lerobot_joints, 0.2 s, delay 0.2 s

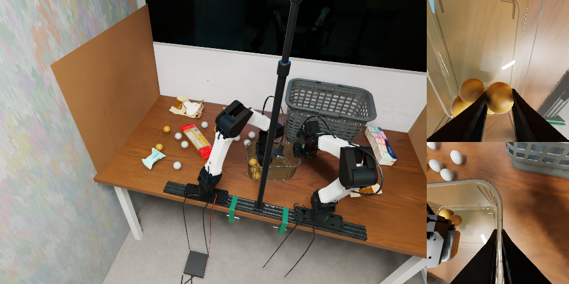R joints 20 71 41 -29 -5 7, 282 -136 122, 47 25 -85, 27 -95 -13, 7. L joints -42 109 71 -55 12 32, 220 11 55, -17 -11 -98, -94 -29 19, 34. Camera -691 41 1022, 71 18 -68, 25 -97 0
{"right_j1.pos": 19.9, "right_j2.pos": 70.5, "right_j3.pos": 41.1, "right_j4.pos": -28.6, "right_j5.pos": -4.7, "right_j6.pos": 6.9, "right_grip.pos": 7, "left_j1.pos": -42.4, "left_j2.pos": 109.1, "left_j3.pos": 70.6, "left_j4.pos": -55.2, "left_j5.pos": 12.0, "left_j6.pos": 31.7, "left_grip.pos": 34}

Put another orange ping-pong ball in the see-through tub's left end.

{"right_j1.pos": 20.0, "right_j2.pos": 71.0, "right_j3.pos": 41.2, "right_j4.pos": -29.2, "right_j5.pos": -4.6, "right_j6.pos": 7.0, "right_grip.pos": 0, "left_j1.pos": -43.4, "left_j2.pos": 110.3, "left_j3.pos": 68.5, "left_j4.pos": -52.0, "left_j5.pos": 13.1, "left_j6.pos": 30.7, "left_grip.pos": 27}
